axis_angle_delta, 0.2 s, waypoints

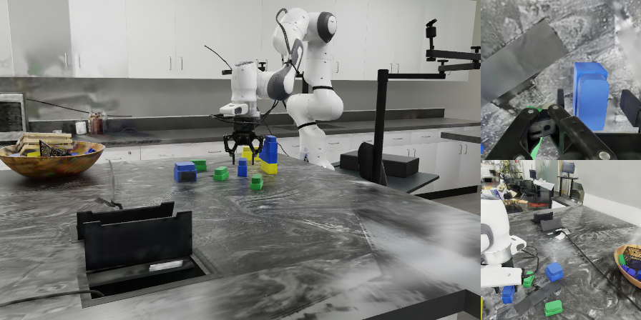R 459 3 44, 1 0 -100, -64 77 -1, 64. Camera 1552 961 325, -73 -65 -18, -67 75 1

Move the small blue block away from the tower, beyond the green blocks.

position: 0.4 0.0 -1.0; rotation: 0.20 0.79 0.58 0.6
